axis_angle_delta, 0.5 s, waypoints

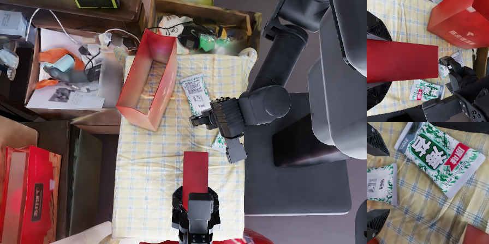R 216 -57 43, 12 -29 -95, 93 37 1, 87. L 255 182 180, 0 -61 -79, -100 1 0, 64. Camera 285 179 965, 0 -22 -97, -100 -2 0

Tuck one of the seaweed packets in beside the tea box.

right position: 0.0 0.0 0.0; rotation: 0.97 0.21 -0.10 0.1; gripper: 8.8
left position: 1.6 -0.2 7.3; rotation: 0.27 -0.02 -0.96 1.1; gripper: 4.3
